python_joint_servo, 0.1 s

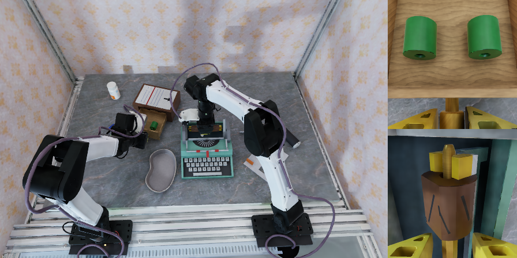R joints 33 131 116 -75 0 -57, 371 -62 79, -1 -1 -100, 100 1 -1, 28. L joints -12 93 38 5 1 2, 365 200 43, 61 -19 -77, -30 -95 0, 16. Camera -161 14 866, 56 -3 -83, -4 -100 1
right.servo_j([0.575, 2.289, 2.025, -1.315, 0.008, -1.003])
right.gripper.move(0.028)
left.servo_j([-0.217, 1.619, 0.668, 0.087, 0.025, 0.037])
left.gripper.move(0.016)

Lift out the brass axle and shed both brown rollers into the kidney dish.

right.servo_j([0.567, 2.264, 1.984, -1.290, 0.012, -1.001])
left.gripper.move(0.004)
